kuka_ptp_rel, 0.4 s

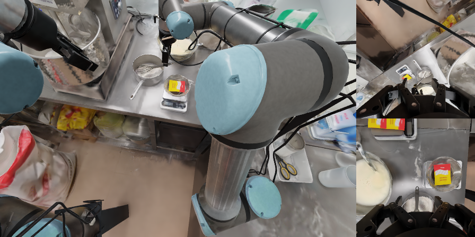R joints 95 -63 85 -111 -90 -67, 643 -116 137, 0 0 -100, -95 30 0, 87. L joints 60 -109 109 -114 -101 23, 433 151 371, 25 -36 -90, 82 57 0, 68. Camera 57 -2 740, 40 -16 -90, -18 -98 10

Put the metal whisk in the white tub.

R: PTP_REL {A1 -0.06, A2 -0.07, A3 0.00, A4 0.07, A5 0.01, A6 -0.06}
R: GRIP(87.6)
